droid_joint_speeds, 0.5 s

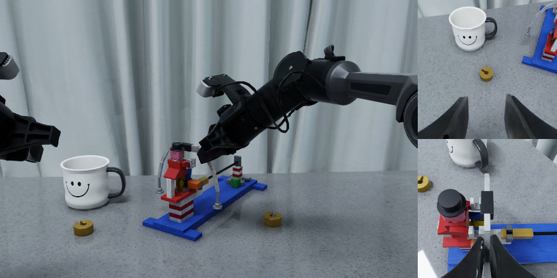R joints 25 112 -105 33 46 -45, 455 14 139, 43 63 -65, 82 -57 0, 5. L joints 0 51 -53 -14 43 17, 280 259 199, 81 -15 -57, -19 -98 -1, 32. Camera -287 31 369, 96 -3 -27, -3 -100 0

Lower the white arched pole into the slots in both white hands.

[0.01, -0.04, 0.10, 0.03, -0.06, -0.04, 1.00, 0.00, 0.00, 0.00, 0.00, 0.00, 0.00, 0.68]
